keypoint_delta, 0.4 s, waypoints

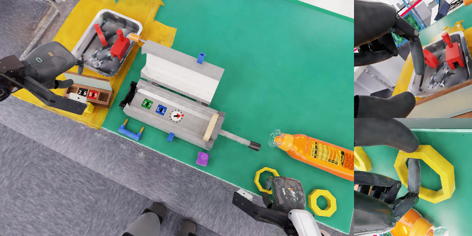R 284 756 -24, 0 100 1, 30 -1 95, 8, tips 43 121 80, 48 115 140, 32 95 72, 10 104 72, -13 111 70. L -295 604 298, 3 98 18, -62 16 -76, 23, tips 39 -128 94, 44 -126 147, 18 -97 70, -3 -104 71, -18 -108 68. Camera 759, 0 96 28, 100 0 0

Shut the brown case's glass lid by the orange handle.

R499500501503500506499500492 L499521575517498503467503488t498502487i499508496r500500500
